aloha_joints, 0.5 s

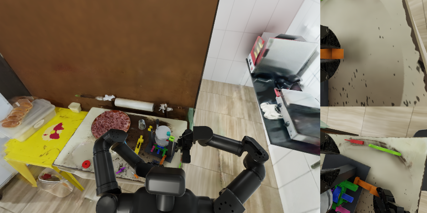R joints -102 -52 98 -121 10 -19 74, 391 -106 205, 17 11 -98, 0 99 12, 25. L joints 74 158 36 -133 -52 23 -54, 344 26 37, 46 -19 -87, 38 92 0, 18. Camera -121 26 1207, 68 1 -73, 4 -100 2
[1.288, 2.751, 0.622, -2.322, -0.900, 0.405, -0.936, 0.17, -1.776, -0.913, 1.715, -2.104, 0.172, -0.339, 1.297, 0.24]

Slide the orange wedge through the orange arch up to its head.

[1.283, 2.765, 0.645, -2.271, -0.861, 0.368, -0.905, 0.00, -1.776, -0.913, 1.715, -2.104, 0.172, -0.339, 1.297, 0.24]
